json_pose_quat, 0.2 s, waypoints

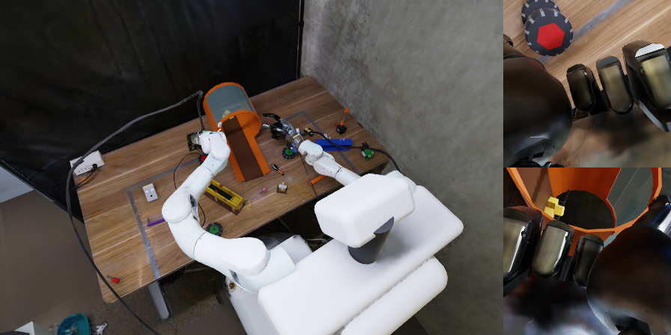R 685 -210 167, 61 72 33, -79 49 38, 94, tips 23 -106 246, 22 -222 245, 32 -137 143, 51 -142 133, 63 -143 118. L 682 108 151, -5 8 -100, 95 30 -2, 94, tips -54 115 236, -58 226 234, -17 148 143, 1 156 132, 19 160 122. Camera -127 333 1249, 48 -28 -83, -50 -86 0
{"right": {"position": [0.685, -0.210, 0.167], "rotation": [0.652, -0.131, 0.564, 0.489], "gripper": 0.094, "thumb": [0.023, -0.106, 0.246], "index": [0.022, -0.222, 0.245], "middle": [0.032, -0.137, 0.143], "ring": [0.051, -0.142, 0.133], "little": [0.063, -0.143, 0.118]}, "left": {"position": [0.682, 0.108, 0.151], "rotation": [0.042, -0.590, -0.806, -0.018], "gripper": 0.094, "thumb": [-0.054, 0.115, 0.236], "index": [-0.058, 0.226, 0.234], "middle": [-0.017, 0.148, 0.143], "ring": [0.001, 0.156, 0.132], "little": [0.019, 0.160, 0.122]}}

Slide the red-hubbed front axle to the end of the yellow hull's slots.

{"left": {"position": [0.685, 0.105, 0.152], "rotation": [0.073, -0.599, -0.796, -0.052]}}
